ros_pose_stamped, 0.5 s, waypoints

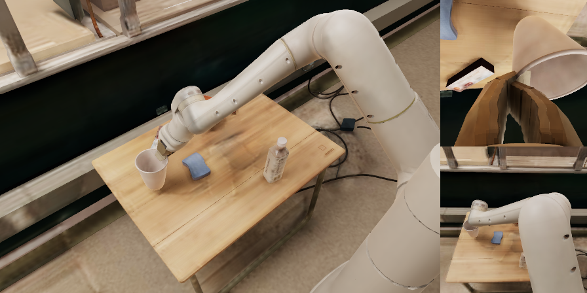R 689 218 150, 44 23 -87, -17 97 17, 6. Camera 20 542 952, 52 -45 -73, -65 -76 0
pose: {position: {x: 0.6887, y: 0.2183, z: 0.1505}, orientation: {x: -0.062, y: 0.964, z: 0.105, w: 0.237}}
gripper: {position: 0.0063}

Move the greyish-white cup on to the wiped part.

pose: {position: {x: 0.8151, y: 0.2320, z: 0.1388}, orientation: {x: 0.064, y: 0.964, z: 0.074, w: 0.247}}
gripper: {position: 0.0000}
